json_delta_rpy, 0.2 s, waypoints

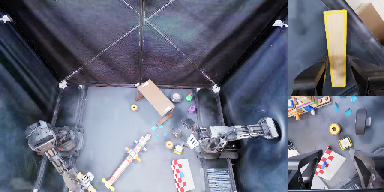R -25 -270 184, -4 41 -91, 64 -69 -34, 57. L -252 317 20, 0 0 -100, -73 68 0, 31. Camera -228 6 1245, 42 -3 -91, 1 -100 3

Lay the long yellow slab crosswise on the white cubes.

{"right": {"position": {"x": -0.1, "y": -0.1, "z": -0.1}, "grip": 0.95}, "left": {"position": {"x": -0.4, "y": -1.2, "z": 5.0}, "rotation": {"roll": -0.1, "pitch": 0.3, "yaw": 0.5}, "grip": 0.29}}
